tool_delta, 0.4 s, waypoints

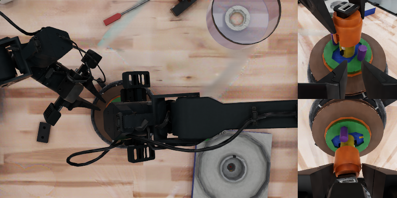R -53 707 -37, -49 87 -4, 7 -1 -100, 43. L -113 733 -9, 71 49 -50, -58 1 -82, 16. Camera 856, 0 100 0, 100 0 0

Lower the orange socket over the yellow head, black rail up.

R499500499500499500457 L501500500499500499501
